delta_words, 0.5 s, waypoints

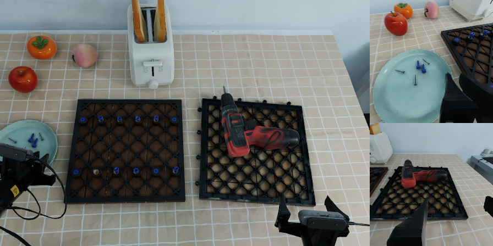R 331 728 194, 9 38 92, 100 -6 -7, 100. L -317 795 313, 18 59 79, 97 0 -23, 18. Camera 863, 6 88 47, 100 -7 0

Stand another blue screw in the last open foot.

R right 0 tipaway 0 L left 55 down 19 away 13 ccw 6 open 1
